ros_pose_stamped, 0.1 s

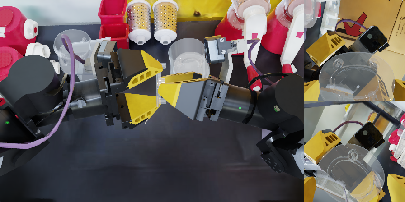R 205 -16 246, 21 97 13, 53 0 -85, 78. L 203 3 249, 25 -96 -7, 27 0 96, 76. Camera -14 4 726, 37 0 -93, 1 -100 0
right_pose: {position: {x: 0.2045, y: -0.0155, z: 0.2462}, orientation: {x: -0.651, y: -0.110, z: -0.281, w: 0.697}}
right_gripper: {position: 0.0776}
left_pose: {position: {x: 0.2035, y: 0.0028, z: 0.2485}, orientation: {x: 0.707, y: 0.189, z: -0.002, w: 0.682}}
left_gripper: {position: 0.0762}

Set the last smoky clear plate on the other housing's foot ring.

right_pose: {position: {x: 0.2041, y: -0.0163, z: 0.2458}, orientation: {x: -0.651, y: -0.110, z: -0.280, w: 0.697}}
right_gripper: {position: 0.0925}
left_pose: {position: {x: 0.2022, y: 0.0033, z: 0.2483}, orientation: {x: 0.707, y: 0.188, z: -0.003, w: 0.682}}
left_gripper: {position: 0.0576}
